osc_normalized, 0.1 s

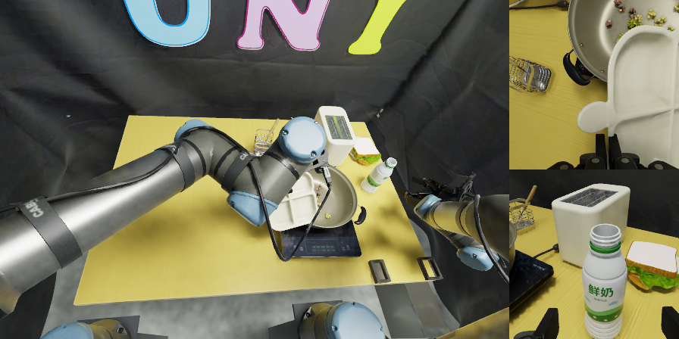R 422 -665 152, 78 45 -44, 51 -86 1, 88. L 376 -160 278, 36 -11 -93, -91 -23 -33, 6. Camera 0 0 854, 56 -14 -82, -8 -99 12

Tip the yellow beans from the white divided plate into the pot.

[0.000, 0.000, 0.000, 0.000, 0.000, 0.000, -1.00, -0.003, 0.100, -0.140, 0.025, 0.154, -0.045, 0.99]
